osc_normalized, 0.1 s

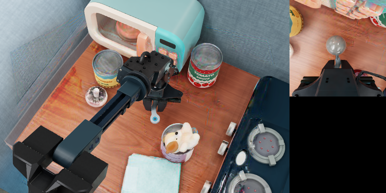R 375 13 51, 0 1 -100, 44 -90 -1, 12. Camera 65 -156 826, 37 23 -90, 53 -85 0

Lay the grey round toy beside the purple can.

[-0.046, 0.012, 0.014, 0.007, 0.003, -0.114, 1.00]
